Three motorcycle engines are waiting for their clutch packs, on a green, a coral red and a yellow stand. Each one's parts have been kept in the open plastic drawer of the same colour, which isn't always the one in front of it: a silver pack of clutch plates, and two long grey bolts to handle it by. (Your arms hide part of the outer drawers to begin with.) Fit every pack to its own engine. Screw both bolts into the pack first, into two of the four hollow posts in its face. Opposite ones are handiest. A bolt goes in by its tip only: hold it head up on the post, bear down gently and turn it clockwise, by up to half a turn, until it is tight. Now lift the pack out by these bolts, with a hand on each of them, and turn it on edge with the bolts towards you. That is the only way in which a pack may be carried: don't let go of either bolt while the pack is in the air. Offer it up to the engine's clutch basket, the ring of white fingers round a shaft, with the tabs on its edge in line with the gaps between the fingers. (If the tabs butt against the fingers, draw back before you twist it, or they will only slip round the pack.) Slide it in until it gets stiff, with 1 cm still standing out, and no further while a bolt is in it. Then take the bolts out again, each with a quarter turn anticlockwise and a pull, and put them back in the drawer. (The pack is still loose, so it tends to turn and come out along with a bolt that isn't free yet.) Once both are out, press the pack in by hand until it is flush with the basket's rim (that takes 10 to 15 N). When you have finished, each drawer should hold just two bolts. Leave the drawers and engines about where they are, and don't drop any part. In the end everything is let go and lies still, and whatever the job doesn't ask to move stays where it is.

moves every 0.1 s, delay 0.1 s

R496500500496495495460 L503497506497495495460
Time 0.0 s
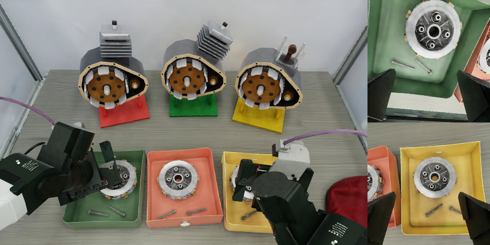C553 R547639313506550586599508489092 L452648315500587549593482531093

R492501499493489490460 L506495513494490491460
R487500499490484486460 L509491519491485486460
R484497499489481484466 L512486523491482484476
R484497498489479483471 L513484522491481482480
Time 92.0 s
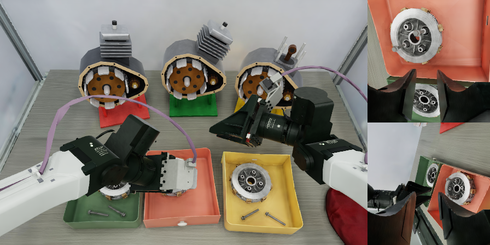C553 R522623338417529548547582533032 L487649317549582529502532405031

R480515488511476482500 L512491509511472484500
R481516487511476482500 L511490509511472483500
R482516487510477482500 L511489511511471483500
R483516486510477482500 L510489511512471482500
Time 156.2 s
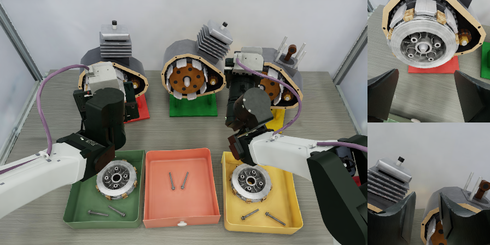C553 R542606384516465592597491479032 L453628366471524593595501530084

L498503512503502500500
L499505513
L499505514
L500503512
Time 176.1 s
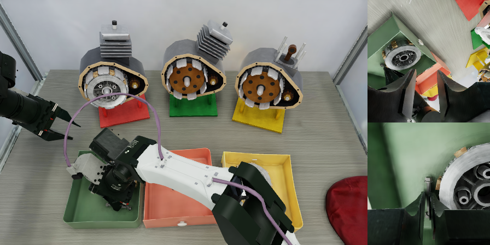C553 R456670310444582489511521597004 L429635346528591529543461582031

R481425530512497528497 L509502487491497490500
R483434527511497524497 L507502488492497491500
R486438526511497523497 L507503488492497491500
R488432534513497527497 L511503485490496488500
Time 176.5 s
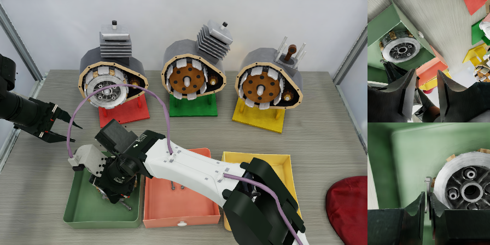C553 R455664313436576489507520598004 L431634344534591526538462584031

R486434531514498525497 L509503487491497490500
R486435530514499523497 L508504488492498491500
R484437529514500520497 L504506489493499494500
R487433538516499525497 L509506485490497490500
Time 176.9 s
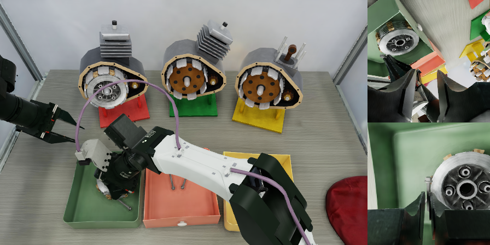C553 R456662315431571488503520598004 L433634343539589523534463586031

R488435532514499522497 L508506485490497491500
R489435529514499522497 L508507485490497491500
R489430534515497527497 L513508481487497487500
R488432526514496525497 L511509482488497488500
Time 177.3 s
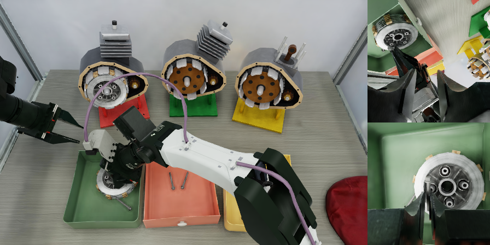C553 R457661322426567492503516599004 L435633342543588521531464588031

R489429530516495529497 L514509479486496485500
R488431527515496525497 L511507482488497488500
R487434525516497522497 L508506484490498491500
R487434527517499521497 L507505486491498492500
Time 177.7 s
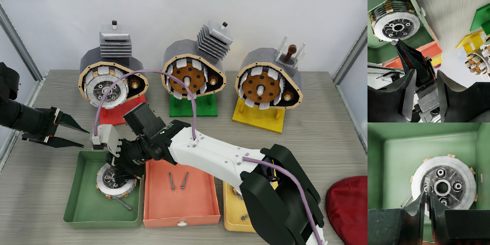C553 R458658324420559489498516599004 L437634340551585516525468591031

R488437526517500519497 L512505482488497488500
R490439525515500517497 L516506478485496484500
R491441519513500515497 L517506478485495483500
R490442515512500514497 L516507480486496485500
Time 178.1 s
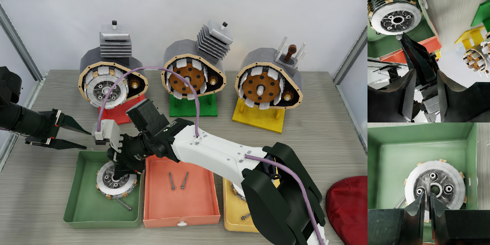C553 R457657327418556491497512599004 L440635337558581512521471593031

R490442513512500514497 L515506484488497487500
R489442513512500514497 L513506486490498490500
R490444512511500514497 L513506487491498491500
R492453510509500512497 L514507487491498491500
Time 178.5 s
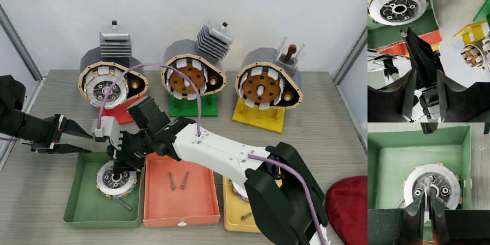C553 R456653328416553493497508600004 L442636335563577509517475595031

R494468507506499508497 L513507489492498492500
R497487504503499504497 L513506490493499492500
R498502501 L511504491495500494500
R500508499 L510503492495500495500
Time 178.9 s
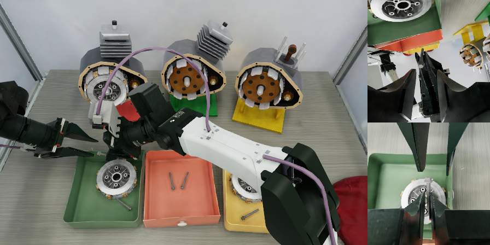C553 R455641331411545497496499600004 L444638334566575508514478597031

R500509499 L509503492495501496500
R500508499 L508503491495501496500
R500508499 L508503491496501496500
R500508499 L508503491496501496500
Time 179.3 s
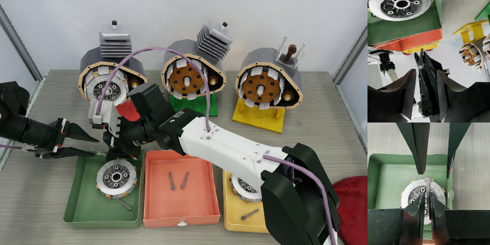C553 R455641331411545497496499600004 L444638334566574507513479597031

R500508499 L507503492496501496500
R500508499 L504501495497500498500
R500508499 L502500497
R500507499 L501500497
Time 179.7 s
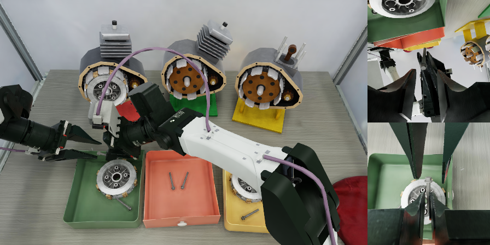C553 R455641331411545497496499600004 L446638333568573506513480597031

R500506499 L500500498
R501503499
hold
hold
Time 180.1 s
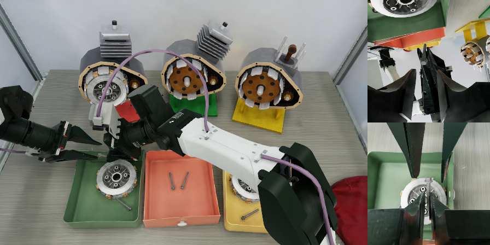C553 R455643331411545496496500600004 L446639332568573505513481597031

hold
hold
hold
hold
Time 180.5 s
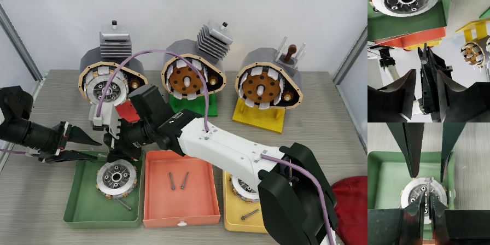C553 R455643331411546496496500600004 L446638332569573504513482598031

L502503500
L505506500
L504506500
L505507501
L504506502503500500500
L504507502503500500500
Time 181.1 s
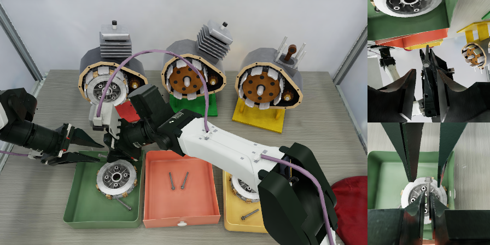C553 R455643331411546496496500600004 L447640331569573503513484598031

L505507502503500500500
L506506503504500500500
L505504503504500500500
L504502503504500500500
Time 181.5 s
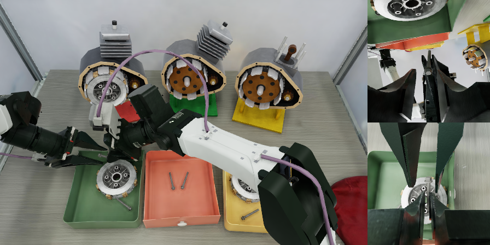C553 R455643331411546496496500600004 L449643331569573502513485598031

L502499504504500500500
L501498504504500500500
L501498503504500500500
L501498503504500500500
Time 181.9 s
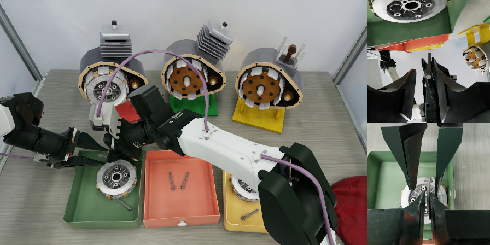C553 R455643331411546496496500600004 L449643331569573503513484598031

L501498502503500500500
L500497502
L500496501
L500496500
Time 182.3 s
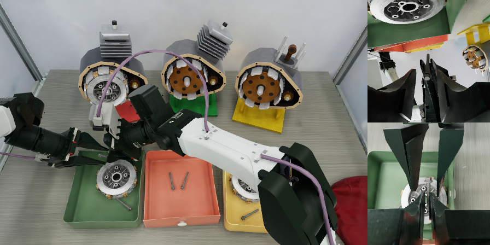C553 R455643331411546496496500600004 L450644332569572504513483598031

L500497500
hold
hold
hold
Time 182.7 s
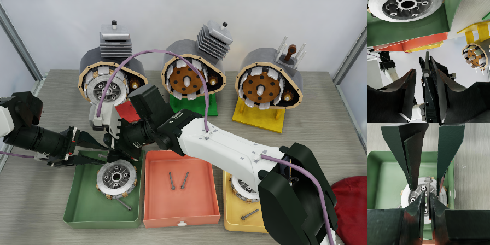C553 R455643331411546496496500600004 L450643332569572505513481597031

hold
L500501500500500500469
L500501500500500500469
L500501500500500500479
L500501500500500500491
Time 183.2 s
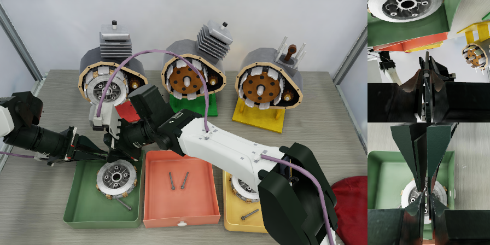C553 R455643331411546496496500600004 L450643332569572505513481597009

L500501499499500500491
L500501499499500500491
L500501499
L500501500
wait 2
R500500500500500500515
R500500500500500500515
R500500501500501500513
hold
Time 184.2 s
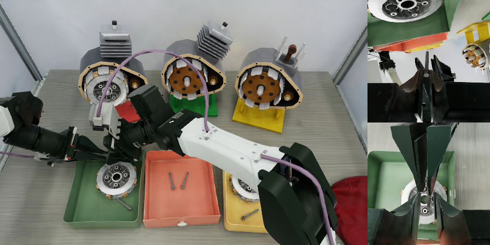C553 R455643331411546496496500600017 L450643332569572505513481597009

hold
hold
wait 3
R513494501
R527488502
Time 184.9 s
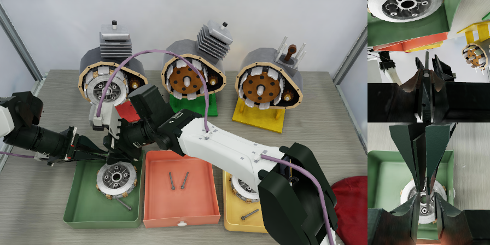C553 R455643331411546497496500600018 L450643332569572505513481597009

R540485504500502500500 L501502500501502505491
R546482508501504501500 L503503500501503511491
R543486506500503501500 L504503500502504514491
R541492503500503501500 L503503501503504517491
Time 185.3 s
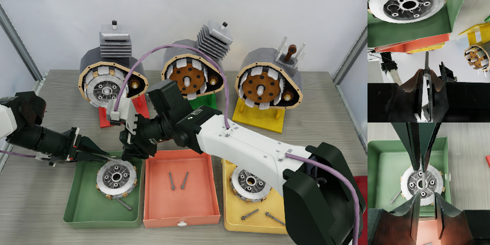C553 R467639333412547502503500600018 L451644331567574502516483597009

R540496502500502502500 L500500503504504519491
R541499501500502501500 L498498504505504520491
R542495504500503502500 L497496505506504521491
R541492506501503503500 L497496503505504521491
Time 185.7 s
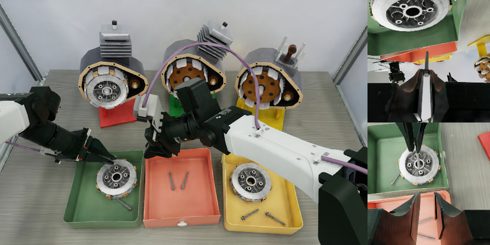C553 R481638334413548508510501600018 L454646331556583499524485596009

R540492504501503503500 L496496501505503521491
R541494504501502502500 L496495501505503521491
R541495503501502502500 L495495501505503521491
R541497503500502502500 L495494502505503521491
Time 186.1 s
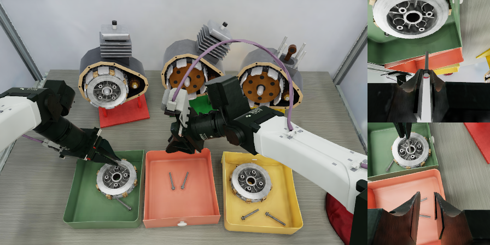C553 R496635336413547516518499598018 L457647330539592498533488593009

R542499501499502501500 L495494502505503521491
R539500500499502501500 L494495502505503520491
R534501497498501500500 L493495502504502519491
R528503495497500500500 L491496502504501517491
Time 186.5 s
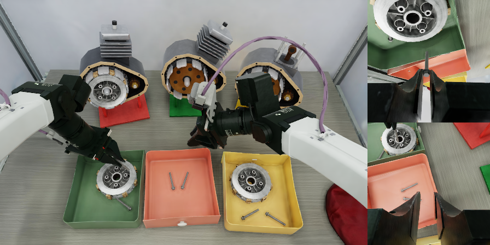C553 R510632339414546524526497597018 L460647330526597499540490591009

R517505493496498500500 L490496503503500513491
R508507492496496500500 L492498502503501517491
R502509491495496500500 L495499503504503522491
R500509491495496501500 L498500503505505526491
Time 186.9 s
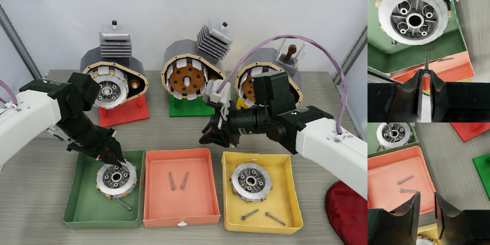C553 R514632339415546526527496596018 L460647330514599501544493590009

R500508492496496501500 L498503503504506528491
R499508492496496501500 L490506503503503524491
R500507494496497500500 L485507505503500519491
R500506496497498500500 L483507505503499514491
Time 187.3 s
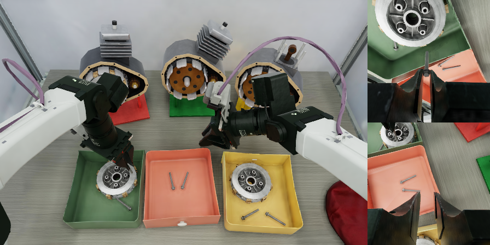C553 R514632338414545523525498597018 L465648329498600502551499586009

R500506498 L484507505503499511491
R500505500 L488508504502499510491
R500504501 L489508503502500509491
R500504501 L489507502502499508491
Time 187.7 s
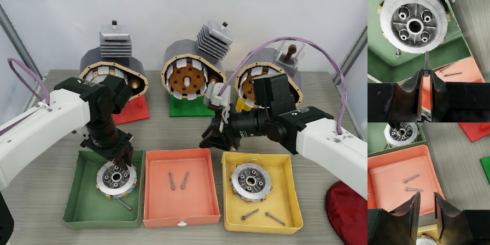C553 R514632337413545521523499597018 L463650330492600503551502586009

R500504502 L489504502502499507491
R500504502 L489503503502499506491
R500502501 L490502503502499506491
L490502503502500506491
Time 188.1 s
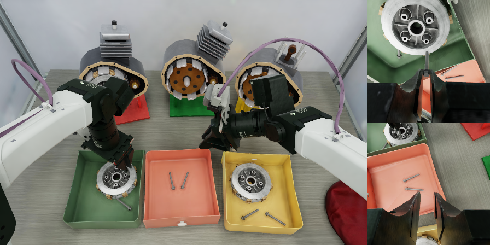C553 R514634337414546521523500597018 L463651329491600503551502586009

L491501503502500505491
L493501502501500504491
L496501501
L498500501
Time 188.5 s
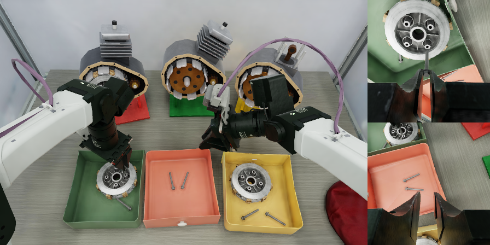C553 R514634337414546521523501597018 L461651330486599504550503586009

hold
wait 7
L500501502501499497491
L500502503500499495491
L500505502500499496491
